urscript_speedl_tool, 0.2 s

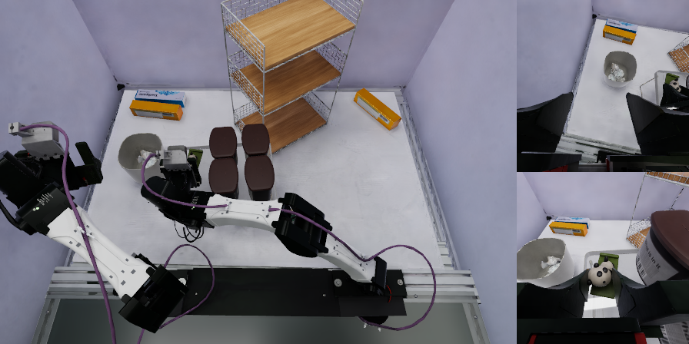R -220 755 464, -4 12 99, 100 0 4, 39. L -444 626 379, -15 42 90, 99 0 16, 89. Camera 940, -1 87 49, 100 2 0

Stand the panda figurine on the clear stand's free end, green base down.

speedl(in_tool([0.005, 0.002, -0.004, 0.00, 0.00, 0.00]), a=5) # right
rq_move(163) # right
speedl(in_tool([0.000, 0.000, 0.000, 0.00, 0.00, 0.00]), a=5) # left
rq_move(6) # left
